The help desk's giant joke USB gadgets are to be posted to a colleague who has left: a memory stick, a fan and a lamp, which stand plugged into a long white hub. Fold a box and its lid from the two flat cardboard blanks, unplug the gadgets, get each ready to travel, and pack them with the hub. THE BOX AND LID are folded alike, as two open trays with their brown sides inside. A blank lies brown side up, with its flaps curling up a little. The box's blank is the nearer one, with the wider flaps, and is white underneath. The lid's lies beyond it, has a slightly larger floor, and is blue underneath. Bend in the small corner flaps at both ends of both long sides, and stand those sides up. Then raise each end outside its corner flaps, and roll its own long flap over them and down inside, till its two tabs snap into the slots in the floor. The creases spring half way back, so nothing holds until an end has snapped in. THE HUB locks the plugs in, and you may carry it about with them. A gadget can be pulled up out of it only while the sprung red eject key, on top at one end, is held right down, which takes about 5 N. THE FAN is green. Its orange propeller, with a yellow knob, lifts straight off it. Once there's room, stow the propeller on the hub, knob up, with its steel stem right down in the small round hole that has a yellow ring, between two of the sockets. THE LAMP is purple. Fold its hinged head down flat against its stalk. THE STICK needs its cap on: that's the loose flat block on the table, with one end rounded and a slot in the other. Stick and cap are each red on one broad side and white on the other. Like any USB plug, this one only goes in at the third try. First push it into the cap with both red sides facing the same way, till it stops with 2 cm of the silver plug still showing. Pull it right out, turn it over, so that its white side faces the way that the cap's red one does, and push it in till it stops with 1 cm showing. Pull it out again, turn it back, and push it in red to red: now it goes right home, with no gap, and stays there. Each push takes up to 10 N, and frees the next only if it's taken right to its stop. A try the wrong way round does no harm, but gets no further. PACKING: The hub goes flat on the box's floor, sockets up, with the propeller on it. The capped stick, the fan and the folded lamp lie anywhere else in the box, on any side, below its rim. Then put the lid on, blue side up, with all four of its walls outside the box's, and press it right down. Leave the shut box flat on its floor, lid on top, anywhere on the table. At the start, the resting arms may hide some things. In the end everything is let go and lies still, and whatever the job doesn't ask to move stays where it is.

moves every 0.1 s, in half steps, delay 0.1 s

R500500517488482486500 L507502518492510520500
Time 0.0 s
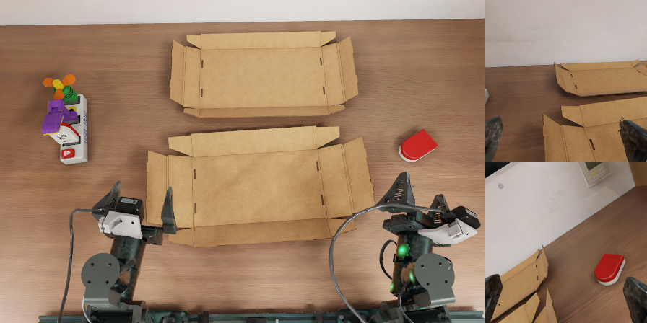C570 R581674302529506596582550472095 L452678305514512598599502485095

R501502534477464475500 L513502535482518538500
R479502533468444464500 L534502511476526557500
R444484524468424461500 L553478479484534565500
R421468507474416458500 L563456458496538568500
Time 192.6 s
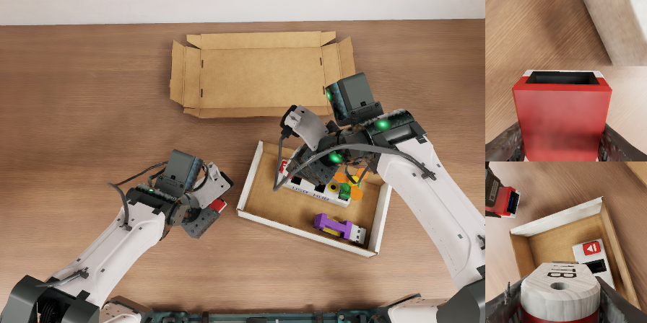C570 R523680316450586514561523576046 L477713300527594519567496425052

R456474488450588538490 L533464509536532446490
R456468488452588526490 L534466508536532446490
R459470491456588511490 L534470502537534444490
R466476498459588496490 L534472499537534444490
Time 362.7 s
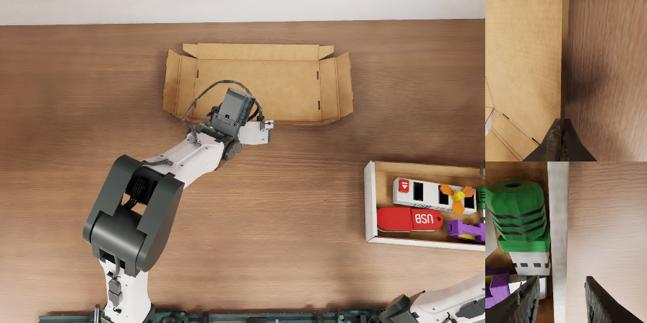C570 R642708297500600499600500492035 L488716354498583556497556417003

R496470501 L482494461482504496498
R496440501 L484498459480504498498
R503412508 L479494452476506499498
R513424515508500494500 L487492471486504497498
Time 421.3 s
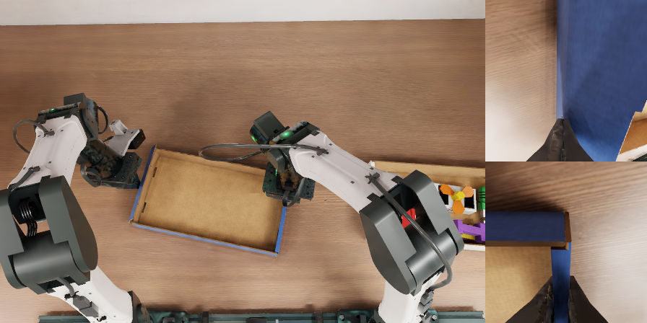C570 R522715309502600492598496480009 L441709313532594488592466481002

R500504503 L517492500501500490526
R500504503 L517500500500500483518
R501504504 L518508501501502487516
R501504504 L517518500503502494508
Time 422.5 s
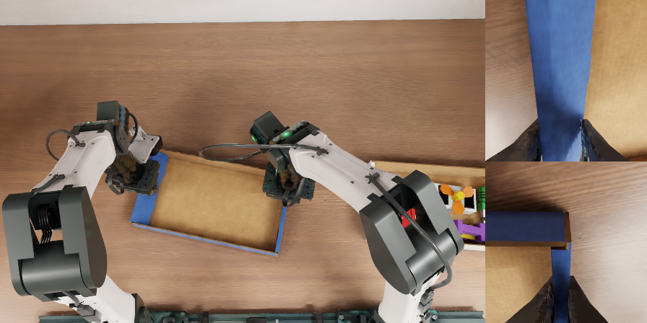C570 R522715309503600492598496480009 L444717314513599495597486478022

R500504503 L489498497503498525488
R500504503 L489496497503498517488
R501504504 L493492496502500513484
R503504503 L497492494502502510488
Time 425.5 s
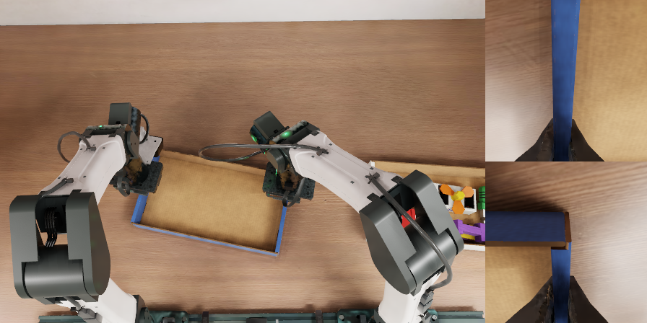C570 R522715309503600492598496480009 L443718314502600496598497480009

R501504501 L500494500
R501504501 L501494501
R501504501 L501494501
R501504501 L501494501
R501504501 L501496501503502500522
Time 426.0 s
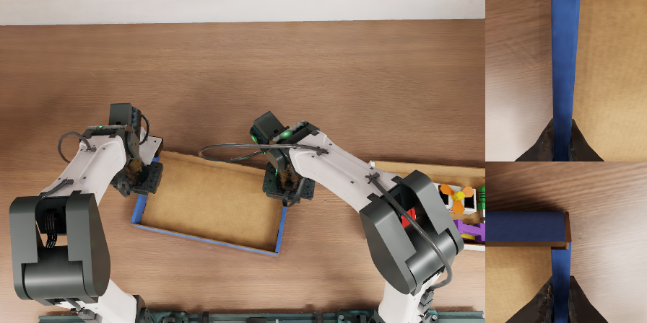C570 R522715309503600492598496480009 L443718314502600496598498480009

R501504501 L501496501503502500522
R501504501 L500496503503502500516
R501504501 L499500504
R501504501 L497502503
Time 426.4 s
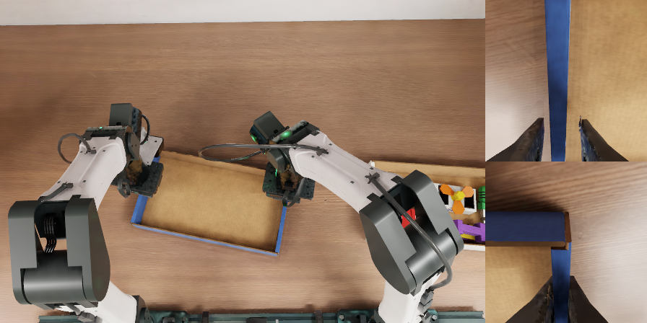C570 R522715309503600492598496480009 L443717314502600497598498479029

R501504501 L497504503
R501504501 L497472503
R501504501 L497442503
R501504501 L497426517
R501504501 L498412540513498490507
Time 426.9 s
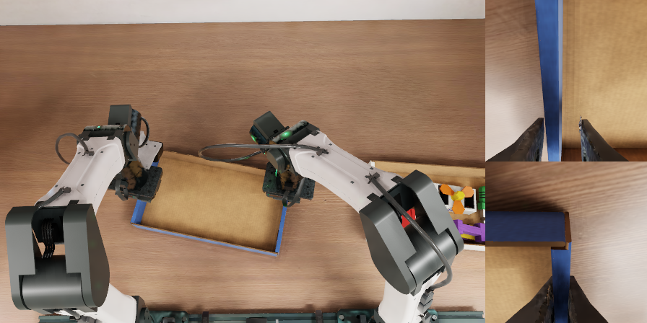C570 R522715309503600492598496480009 L443713309502600491598497479029

R501504501 L499410535510496481507
R501504501 L502436532510496481500
R501504501 L505436532511492472510
R501504501 L509426525508490460510
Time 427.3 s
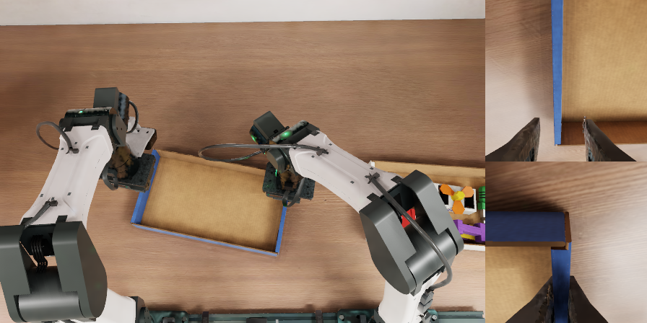C570 R522715309503600492598496480009 L443701311507599492598492480038

R503466503 L510416530509486453514
R507428504 L515416537510486449510
R526416517503498508493 L523418534510486446514
R540422536509492520493 L530420535509488445510
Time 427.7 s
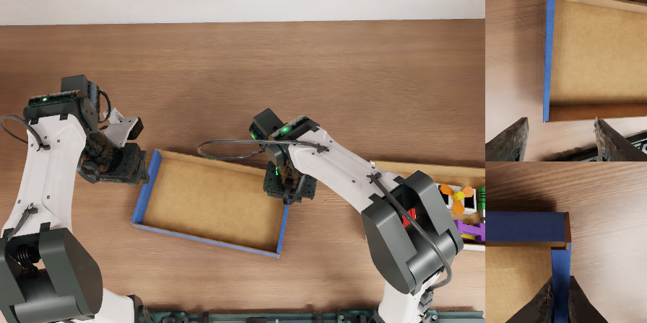C570 R524711307505599488597492479009 L444688310527596492595473488056

R556432549510486530493 L543430533506488445512
R557438550511478535493 L551438533508486446508
R530448535510476532493 L540456533508488457500
R525452529511474535493 L550460532506488459500
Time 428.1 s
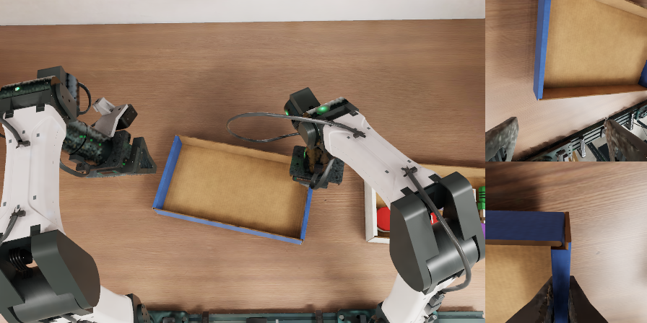C570 R537706314501599489598497479009 L451677311548587494587451493070

R529452531511474538493 L564458529503486456500
R522452529511476535493 L561462526502486460500
R523452531512478534493 L571458521502486460500
R518450534513476535493 L580454518499486460500
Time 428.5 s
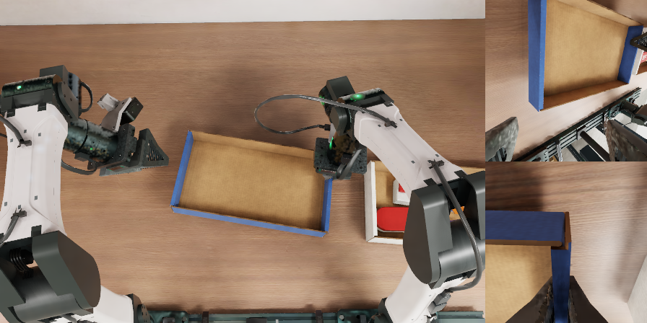C570 R546705318493599488599505485009 L458672312562578497578438496070

R520450539515476537493 L588452513499484460500
R528454541515478537493 L591450513499484458500
R526460539512476537493 L591450510495482456500
R525466538511476535493 L588450510492484456500
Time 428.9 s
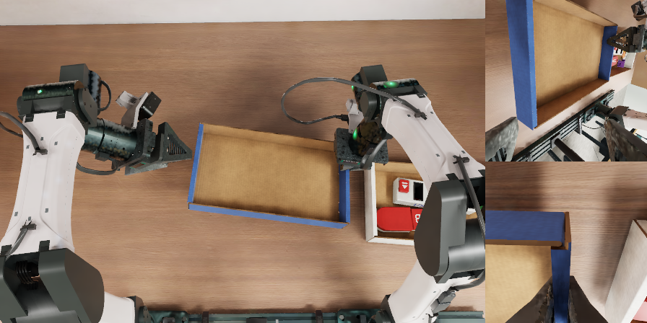C570 R555702322483598488598516492009 L473666313574567502567426498070

R525466541512476537493 L589448506489484456505
R523464539513478535493 L583450503488484458505
R519464538516480532493 L575454500485486461500
R511466535516482529493 L559460499482488464500
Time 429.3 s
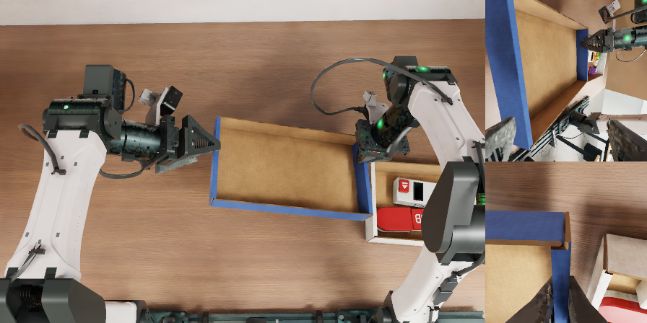C570 R563701326476596485597524497009 L485661314583556507556417499074

R505466532515482528493 L537474499481492473500
R503466531516484527493 L517484500483494480500
R505468530516486527493 L507488504490496487500
R502466527516490524493 L506488506496498490500
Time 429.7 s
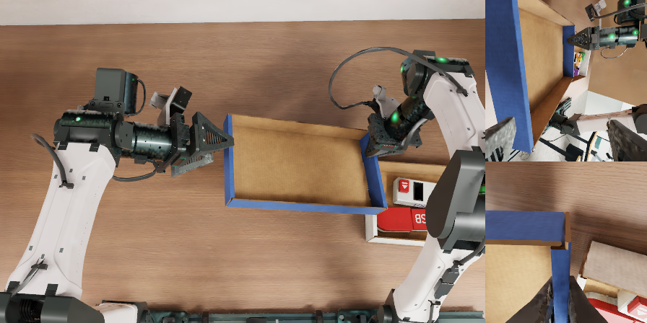C570 R568700329470594484595531503009 L490658313587548508548412507074

R499468527515490522493 L506488506498500490500
R495468526515492522493 L504488507500500492500
R495468526516492521493 L504490507500502492500
R498468523516494521493 L504490507501502490500
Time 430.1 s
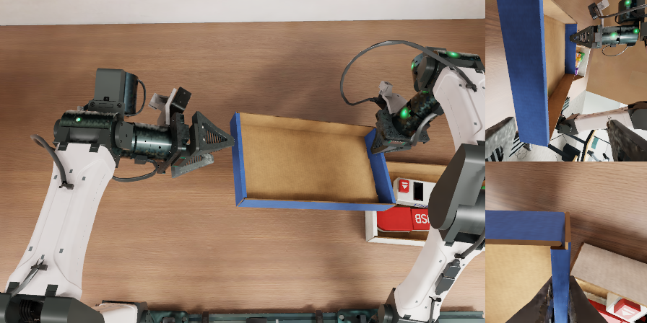C570 R570700330467593483594534505009 L490658313587548508548412508074

R495468523514494520493 L504490507501502490500
R489470520513496518493 L504490507500502492500
R485472519514496517493 L504490507500500492500
R482472516513498515493 L504490507501500493500
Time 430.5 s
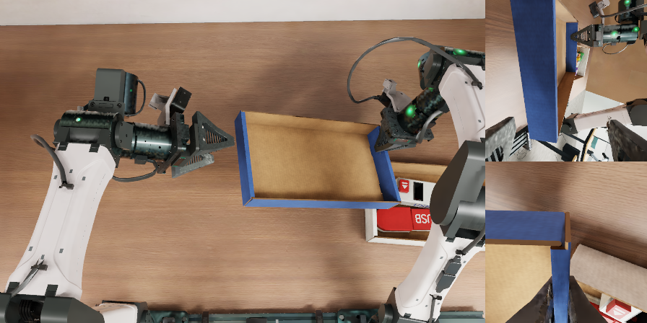C570 R572699331465592483593536507009 L490658313587548508547412508074

R483470514513498515493 L504492507500500492500
R485470516513498515493 L504492507501502493500
R485470516513498515493 L504492507500502492500
R483472517513498515493 L504492507501502493500
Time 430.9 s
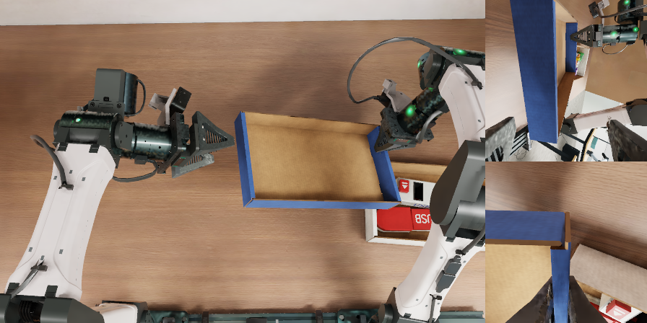C570 R572699331465592483593536508009 L490657313587548508547412508074

R483472517513498515493 L504492507501502493500
R483472514513498515493 L504492507501502493500
R483472514513500515493 L503492508501502493500
R483470514513500515493 L503492508501502493500
R483470514513500515493 L503492508501502493500
R483472514513500515493 L503494508501500493500
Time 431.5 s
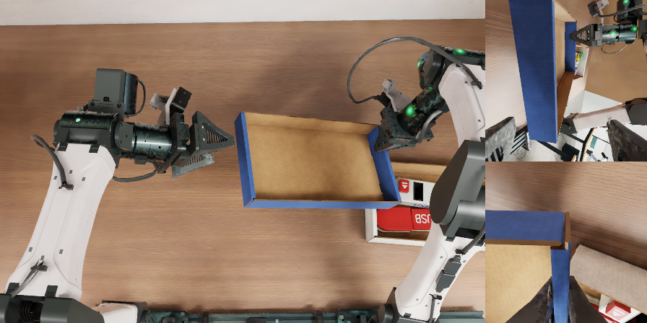C570 R572700331465592483593537508009 L491657313588547508547412508074

R483470514513500515493 L503494508501500493500
R483470514513500515493 L503494508500500494500
R483472514513500515493 L503496506
R483472514513500515493 L502496507
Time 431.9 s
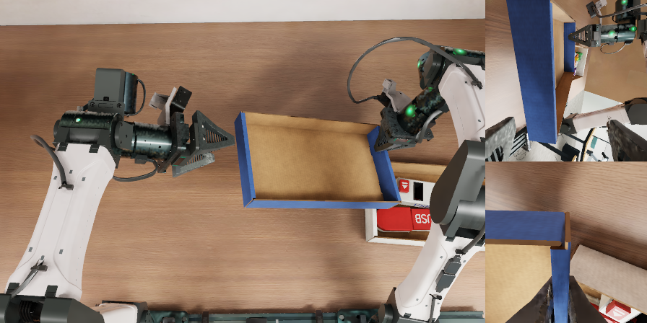C570 R572700331465592483593537508009 L491657313588547508546412507074

R483470514513500515493 L503496506
R483470514513500515493 L502496507
R483472514513500515493 L503496506
R483472514513500515493 L502496507
R483472514513500515493 L502496507
R483472514513500515493 L503496506
R485472513513500515493 L502496507
R486472514513498513493 L502496507
R489474512510498510493 L503496506
R489476512510498507493 L503496506
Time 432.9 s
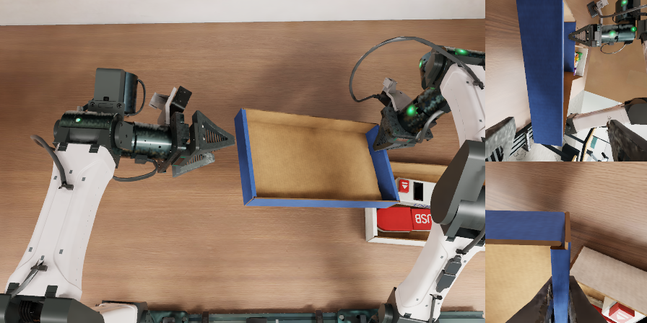C570 R571699332462591484591540508009 L491657313588547508546412507074

R490478510510500507493 L502496507
R492478509509500506493 L503496506
R490478507507500507493 L503496506
R490478507509500506493 L503496506
R492478509509500506493 L502496507
R492478509509500506493 L502496507
R492478509509500506493 L502496507
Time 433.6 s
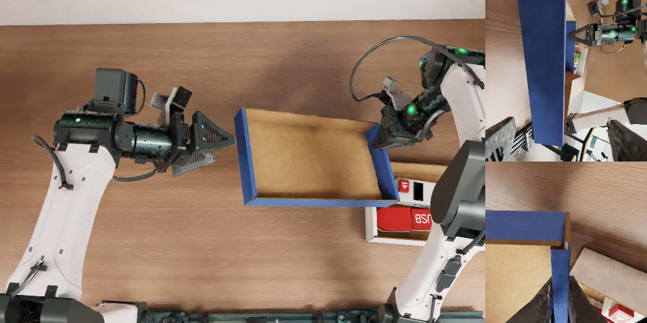C570 R571699332462591485591540509009 L491657313588546508546412508074

R490478507509500506493 L502496507
R492478509509500506493 L502498507
R492478509509500506493 L502498507
R492478509509500506493 L500500506
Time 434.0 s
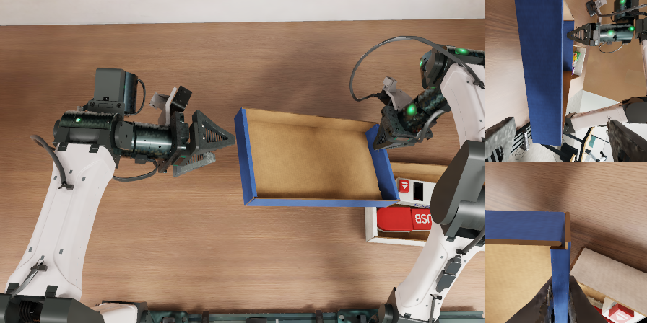C570 R571699332462591485591540509009 L491656313589546508545411508074

R492478509509500506493 L500502506
R492478509509500506493 L513516507500502497500
R493480507509500506493 L526530508
R494482506507500504493 L531544502493504499495
